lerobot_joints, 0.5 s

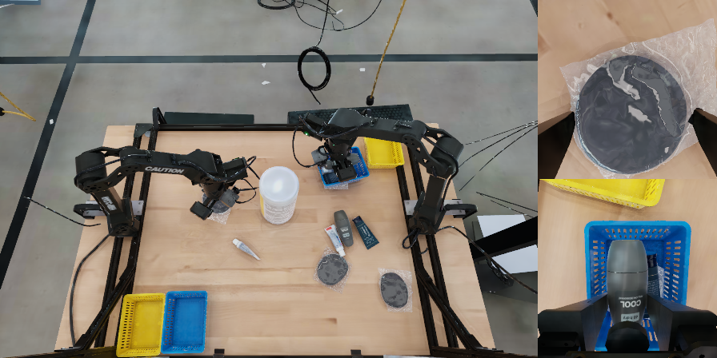R joints -33 109 78 -66 8 -47, 197 -211 65, 6 -18 -98, -97 -24 -1, 42. L joints 18 101 59 -48 0 51, 84 180 27, 0 -1 -100, -84 54 0, 80. Camera -280 15 1011, 41 0 -91, -1 -100 0
{"right_j1.pos": -33.5, "right_j2.pos": 108.7, "right_j3.pos": 78.1, "right_j4.pos": -66.0, "right_j5.pos": 7.9, "right_j6.pos": -46.9, "right_grip.pos": 53, "left_j1.pos": 17.9, "left_j2.pos": 100.7, "left_j3.pos": 59.3, "left_j4.pos": -48.1, "left_j5.pos": -0.2, "left_j6.pos": 50.9, "left_grip.pos": 100}

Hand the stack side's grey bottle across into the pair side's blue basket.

{"right_j1.pos": -33.3, "right_j2.pos": 109.8, "right_j3.pos": 77.0, "right_j4.pos": -64.1, "right_j5.pos": 8.2, "right_j6.pos": -47.1, "right_grip.pos": 72, "left_j1.pos": 17.9, "left_j2.pos": 102.3, "left_j3.pos": 58.0, "left_j4.pos": -45.5, "left_j5.pos": -0.3, "left_j6.pos": 51.5, "left_grip.pos": 48}
